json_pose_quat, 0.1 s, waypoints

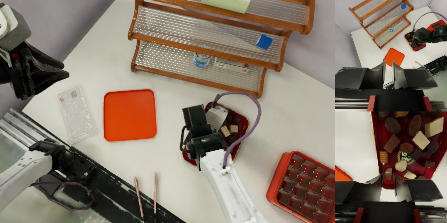R 292 -38 28, 37 2 -93, 7 -100 1, 27. L 207 283 372, 80 -36 -48, -40 -92 1, 20. Camera 150 -1 762, 24 14 -96, 53 -85 1
{"right": {"position": [0.292, -0.038, 0.028], "rotation": [0.002, -0.981, -0.038, -0.188], "gripper": 0.027}, "left": {"position": [0.207, 0.283, 0.372], "rotation": [0.110, 0.842, -0.174, 0.499], "gripper": 0.020}}

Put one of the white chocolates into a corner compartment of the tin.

{"right": {"position": [0.291, -0.039, 0.028], "rotation": [0.003, -0.982, -0.039, -0.183], "gripper": 0.022}, "left": {"position": [0.207, 0.282, 0.373], "rotation": [0.105, 0.843, -0.171, 0.500]}}
